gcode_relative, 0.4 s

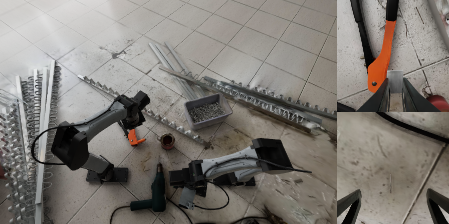R -56 -88 29, -17 3 -99, 26 97 -1, 95. L 233 188 100, 14 9 -99, 51 -86 -1, 19. Camera -154 0 911, 50 2 -87, 3 -100 0

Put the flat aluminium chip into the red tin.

T1 G91 G1 X0.0 Y0.0 Z0.0 A0.0 B0.0 C0.0 S95.7
T2 G91 G1 X-17.8 Y-53.5 Z1.1 A0.2 B0.3 C-4.8 S12.7
